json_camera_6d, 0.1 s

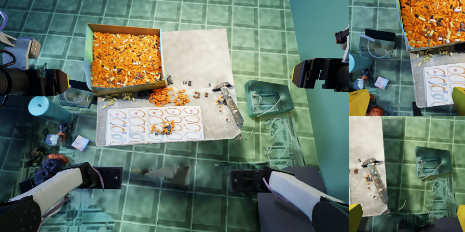R 358 -102 443, 3 -25 97, 100 2 -2, 94. L -346 -95 487, 4 -20 98, 100 2 -3, 84. Camera 725, -1 -25 -97
{"right": {"position": [0.358, -0.102, 0.443], "rotation": [0.018, -0.967, -0.255, 0.999, 0.024, -0.020], "gripper": 0.094}, "left": {"position": [-0.346, -0.095, 0.487], "rotation": [0.014, -0.980, -0.200, 0.999, 0.022, -0.035], "gripper": 0.084}}

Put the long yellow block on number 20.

{"right": {"position": [0.358, -0.102, 0.443], "rotation": [0.018, -0.967, -0.255, 0.999, 0.024, -0.020], "gripper": 0.094}, "left": {"position": [-0.338, -0.090, 0.518], "rotation": [0.109, -0.966, -0.234, 0.991, 0.124, -0.051], "gripper": 0.077}}
